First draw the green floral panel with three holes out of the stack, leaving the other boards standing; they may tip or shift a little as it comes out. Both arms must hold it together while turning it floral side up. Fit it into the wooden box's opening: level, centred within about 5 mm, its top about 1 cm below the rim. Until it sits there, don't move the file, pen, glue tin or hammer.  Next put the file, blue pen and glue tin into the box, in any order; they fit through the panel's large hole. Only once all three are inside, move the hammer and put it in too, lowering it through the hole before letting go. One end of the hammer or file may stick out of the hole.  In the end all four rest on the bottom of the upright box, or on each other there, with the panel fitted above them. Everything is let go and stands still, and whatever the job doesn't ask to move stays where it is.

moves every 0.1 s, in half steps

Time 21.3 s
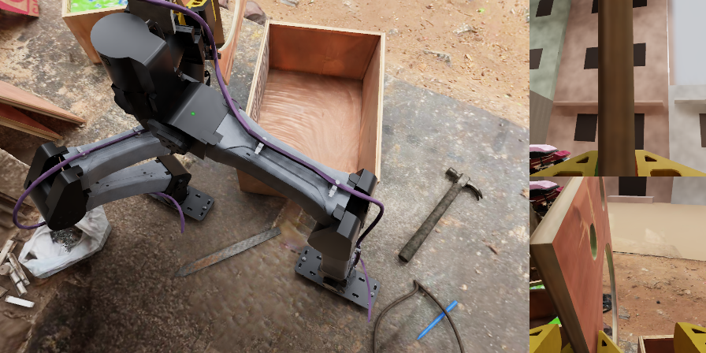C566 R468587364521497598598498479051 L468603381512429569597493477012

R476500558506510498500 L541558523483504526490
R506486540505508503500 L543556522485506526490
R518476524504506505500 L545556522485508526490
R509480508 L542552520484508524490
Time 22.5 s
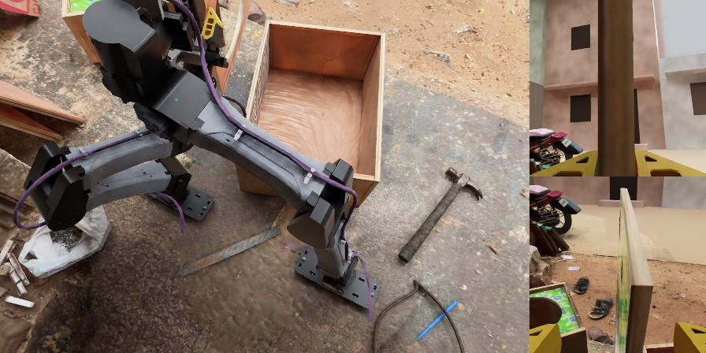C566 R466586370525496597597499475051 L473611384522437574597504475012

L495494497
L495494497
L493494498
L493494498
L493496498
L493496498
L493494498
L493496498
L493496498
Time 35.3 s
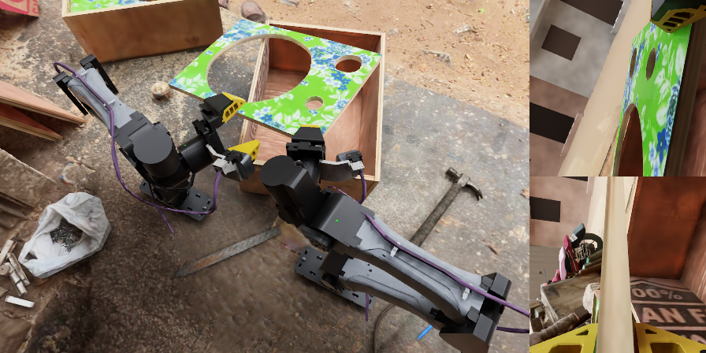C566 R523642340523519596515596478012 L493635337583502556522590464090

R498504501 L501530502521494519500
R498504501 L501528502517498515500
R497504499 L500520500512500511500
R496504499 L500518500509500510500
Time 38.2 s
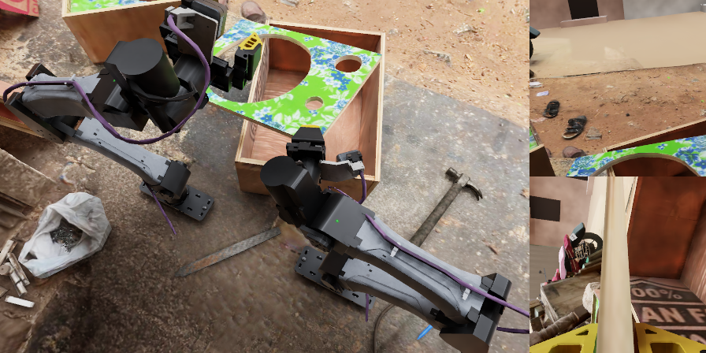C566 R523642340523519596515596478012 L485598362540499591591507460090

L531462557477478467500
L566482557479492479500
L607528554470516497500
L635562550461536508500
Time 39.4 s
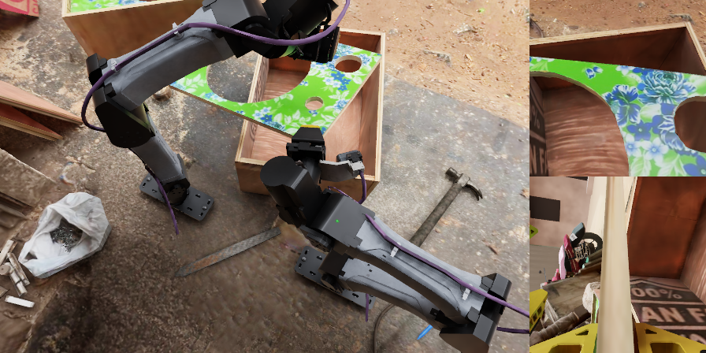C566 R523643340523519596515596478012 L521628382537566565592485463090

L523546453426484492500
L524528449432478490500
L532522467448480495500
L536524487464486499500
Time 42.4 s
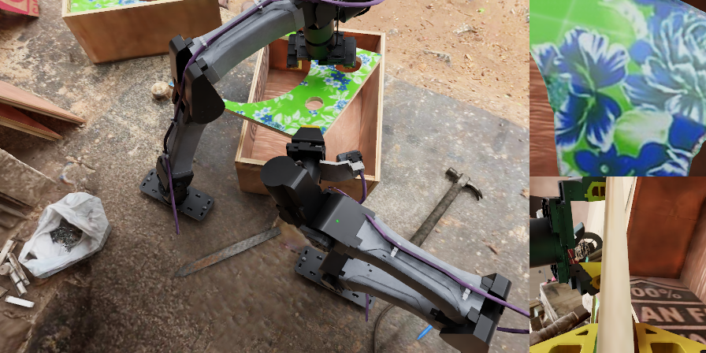C566 R523643340523519596515596477012 L533653387522594526597481485090

L506514500
L506512500500502500460
L506506498500500500460
L505500496500500500460
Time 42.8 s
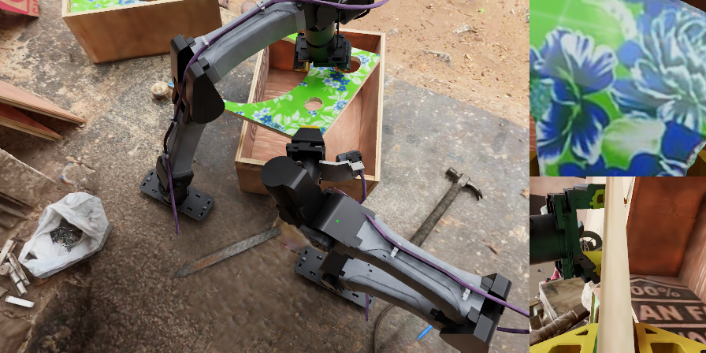C566 R523643340522519596515596477012 L534655387523594525597480484066

L506498498503498501460
L504498501504498501460
R501496502 L503496501504498501460
R501496502 L503496501
R501496502 L503498501
R501496502 L503496501
R501496502 L503496501
R501496502 L503498501
R501496502 L503496501
R501496502
R501496502 L503496501
R501496502500500500523 L503498501
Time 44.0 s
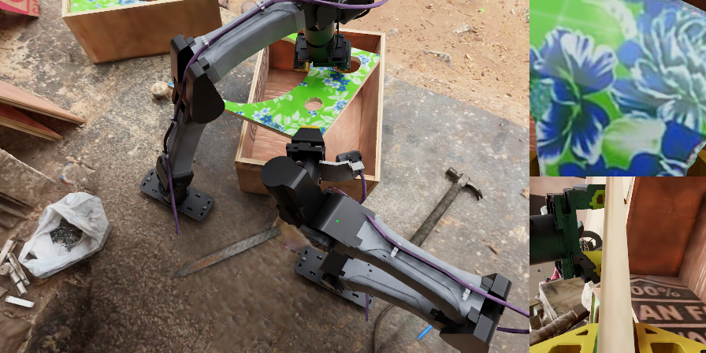C566 R523644340521520596516596476014 L534655386523594524597480484065

R501496502499500498523 L503496501
R504490501505506503517 L503494501
R520460504520520517500 L495484506503496497460
R552442492527528519500 L492480507503496497460
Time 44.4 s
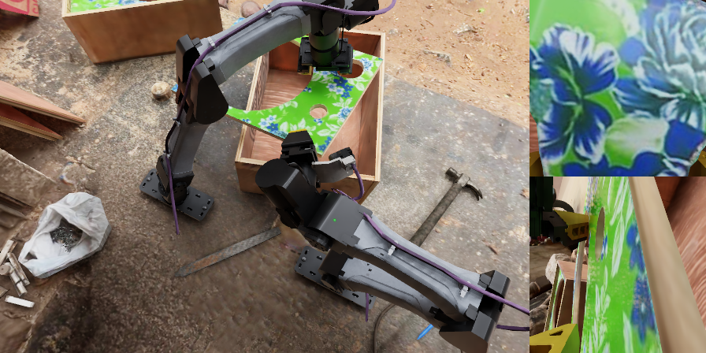C566 R519650339514531594531589467033 L536657386522594525597482485062

R582438480526532517500 L489480506503498497460
R610426476528540508500 L490482503
R630416474528546504500 L491488499
R643412482526560490506 L491488497
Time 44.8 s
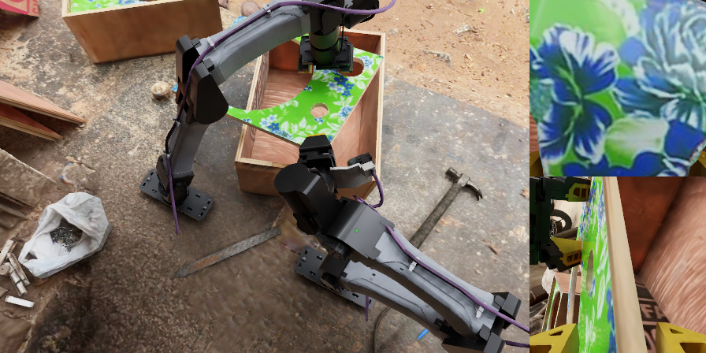C566 R530648335520530593533588465035 L536656386522594526597481485062

R649404487525568480506 L491488497
R648402485521572473500 L494488495499506498490
R648400476519574469500 L496488495499508498490
R644400465516574470500 L497482484501526496490
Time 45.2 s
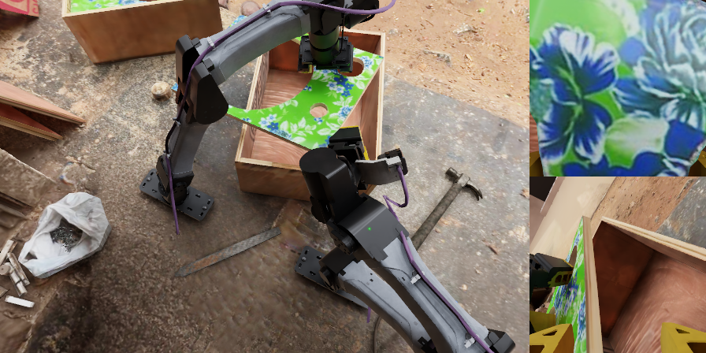C566 R546644335543528586540579454039 L536656386522594526597482485062

R640402458513574467500 L498474473500544494490
R634406447509574468500 L494478460501556496490
R629412443504574465500 L491488451501564497490
R622416434498572467500 L493502444501566504490
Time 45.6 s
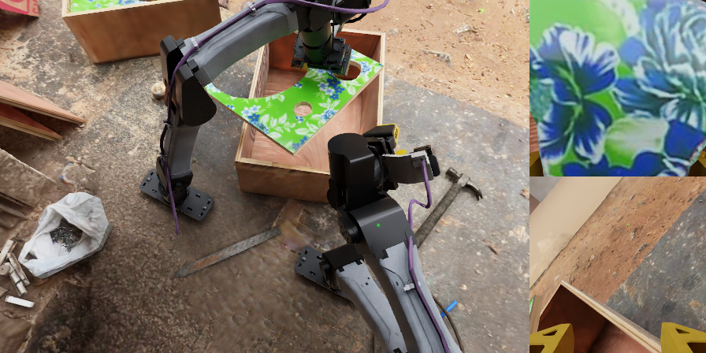C566 R565639331570526567540563434039 L532652382528593522591482462062

R618418429494572466500 L498508442504566507490
R609420421492570467500 L504510440506566511490
R603424419488566468500 L506512433506566513490
R597428415485564471500 L508514432507566515490
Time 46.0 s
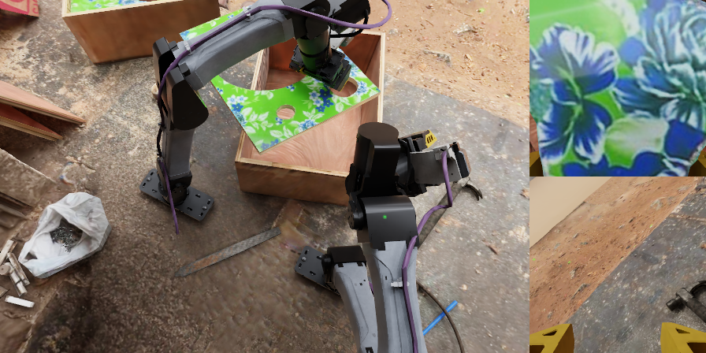C566 R580637322587526543530541414039 L532652375529594518577489437062

R592430412481562474500 L504518432508564518490
R584436413479558479500 L506522433507562521490
R577442413476554483500 L511526434507562523490
R575448411472550486500 L521532439510562524490
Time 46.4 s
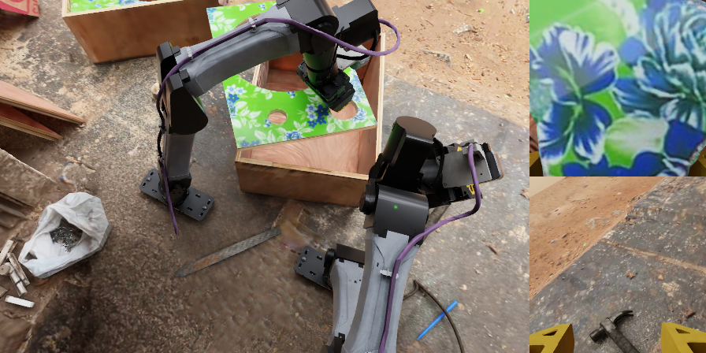C566 R593636311594529516512515402039 L534653365526595514556497417062

R572452410471548488500 L533538446510562524490
R568458411468544493500 L553546454509554520490
R565460412467540496500 L563556461508548518490
R565470412466534500500 L545548477507532515490
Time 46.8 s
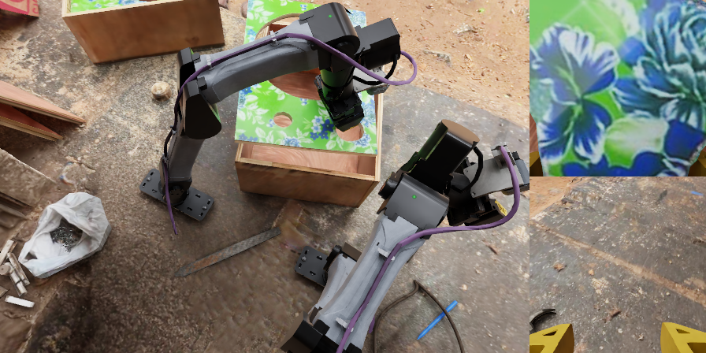C566 R603640299592539492498485401039 L541657357523597510532502405062

R564476411468530504500 L524536490504520511490
R560484412469524508500 L509522501504510507490
R559488414470518512500 L507514502504506505490
R557498415476512516500 L507516502504504505490
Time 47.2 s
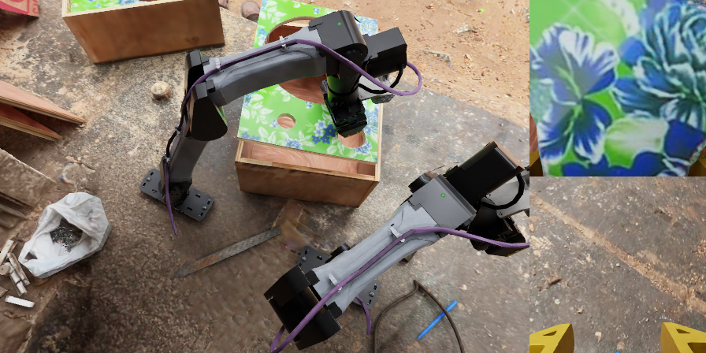C566 R610650286580555476499461408039 L543658355522597510527503404062

R557506415479506519500 L507516502504504505490
R549516417484500522500 L506516505502502506490
R546524420488494523500 L506514505
R537528425494488521500 L503510503
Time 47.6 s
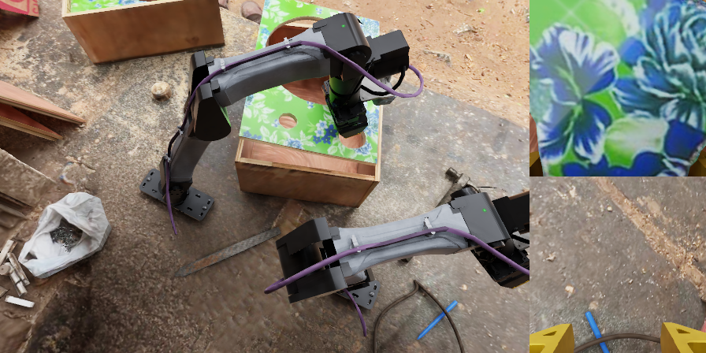C566 R613664274561575474517456412039 L544660356520597510526505404062

R532534427498484521500
R523542432505478522500
R513550435509476522500
R498550440514472519500
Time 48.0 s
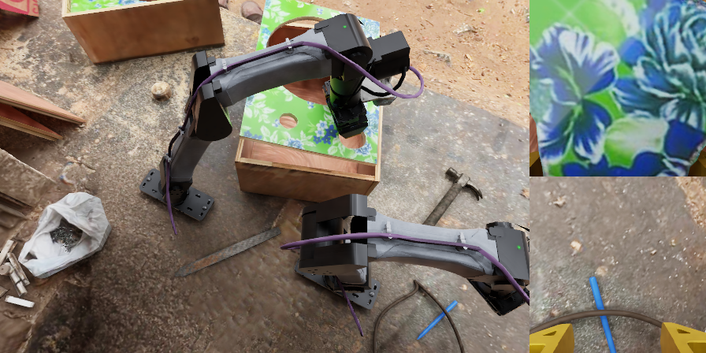C566 R610677265542590490539472412039 L544660356520597510526505403062

R486552443518468517500
R472550444519466515500
R459550444517464515500
R457550436511470509500
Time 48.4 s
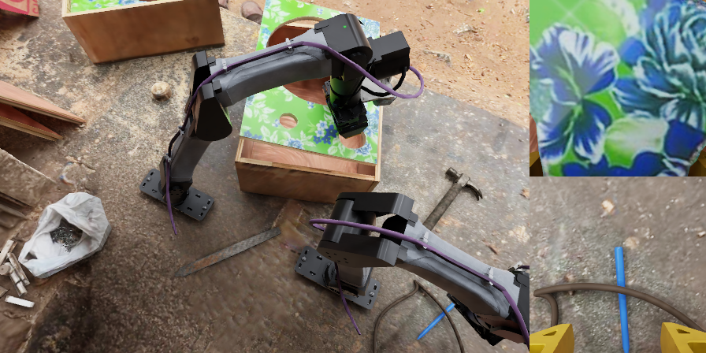C566 R603686259529595514557494418039 L544660356520597510526505403062

R455550430504476505500
R472564444495490504500
R489578457489500506500
R506560465484506503500
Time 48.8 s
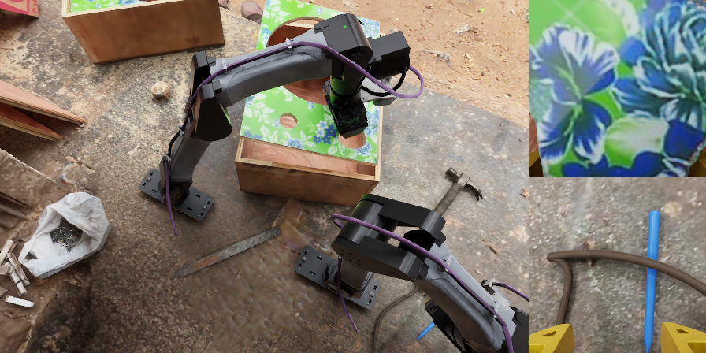C566 R594696257521594526564508423039 L544660356520597510526505403062

R521532454478510496500
R529510447474512489500
R527506447474512489500
R524506450476512491500
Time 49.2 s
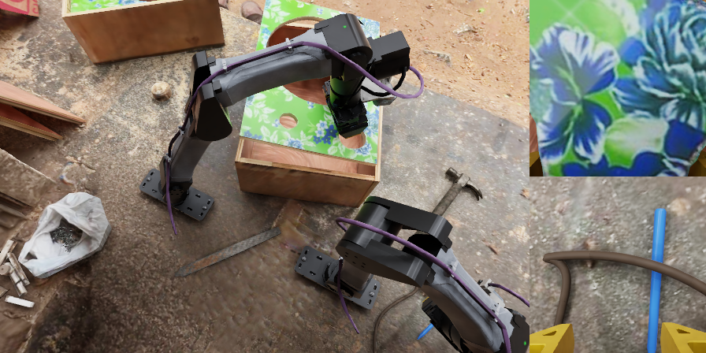C566 R595698257521594526564507424039 L544660356520597510526505403062

R520504452477512493500
R519504454477512495500
R514504458480510496500
R510502465482510497500
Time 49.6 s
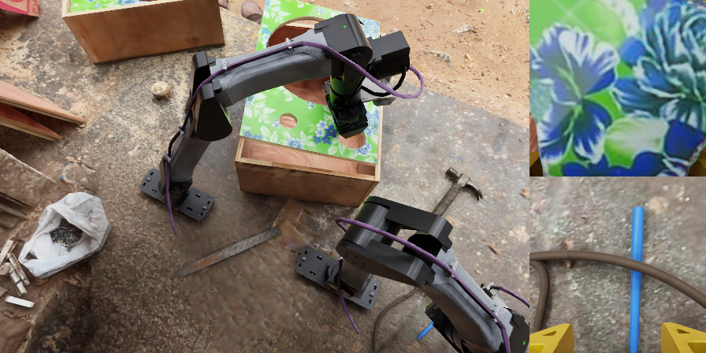C566 R597698254524595521563501422039 L544660356520597510526505403062

R507500475487506498500
R503500484491504499500
R501498491
R501496496
